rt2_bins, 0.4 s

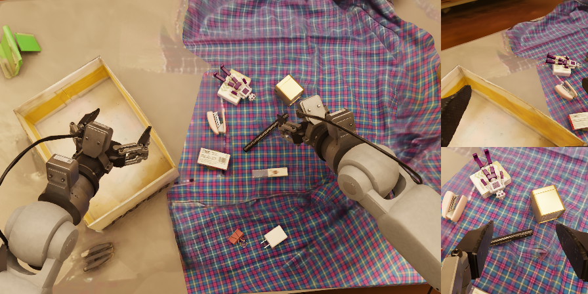R 478 -129 139, 57 27 -77, 41 -91 -2, 63. L 433 205 262, 76 -30 -58, -34 -94 3, 100. Camera 146 28 1238, 23 0 -97, -1 -100 0

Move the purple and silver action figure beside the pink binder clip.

0 154 161 125 117 150 157 94 136 131 118 141 158 110 0
